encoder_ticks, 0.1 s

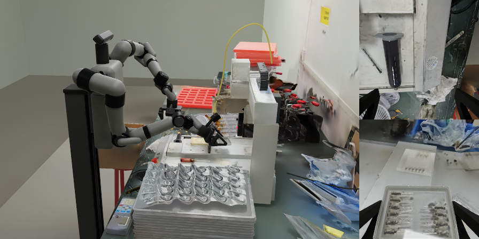R joints 14 -11 -22 -117 -19 49 -2, 562 -13 234, 87 18 -46, 20 -98 1, 81. L joints -53 73 -76 -142 -6 59 -58, 285 174 243, -5 -1 -100, -100 0 5, 89. Camera 532 -1752 972, -10 93 -34, 99 10 0
2207,1925,1803,712,1828,2610,2029,81,1443,2878,1187,427,1980,2719,1391,89

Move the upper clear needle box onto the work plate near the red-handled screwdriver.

2256,1973,1786,638,1831,2630,2018,40,1442,2874,1187,426,1981,2724,1389,89
